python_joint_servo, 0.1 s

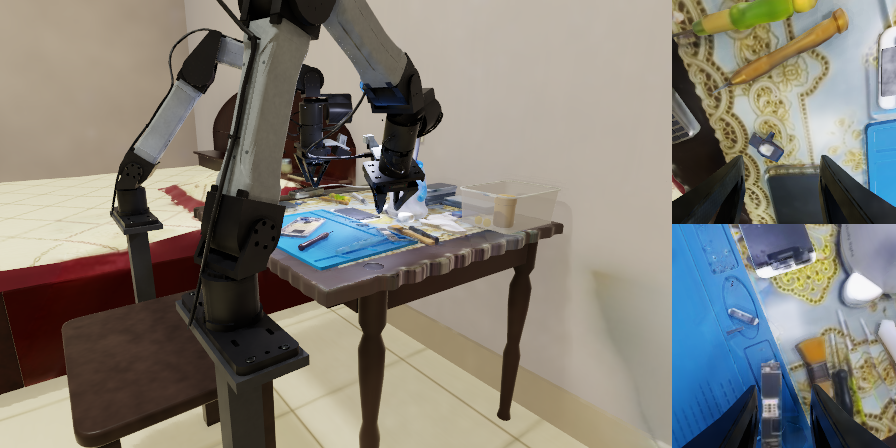R joints 15 108 75 -37 -20 -53, 389 -146 58, 22 41 -89, 94 -34 8, 36. L joints -23 126 109 -72 -7 -10, 407 165 67, 7 11 -99, -22 -97 -12, 49. Camera -151 -736 241, 55 79 -27, 82 -58 0
right.servo_j([0.265, 1.887, 1.303, -0.642, -0.346, -0.916])
right.gripper.move(0.036)
left.servo_j([-0.393, 2.200, 1.902, -1.250, -0.128, -0.171])
left.gripper.move(0.049)

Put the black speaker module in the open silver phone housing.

right.gripper.move(0.035)
left.servo_j([-0.350, 2.220, 1.891, -1.275, -0.071, 0.108])
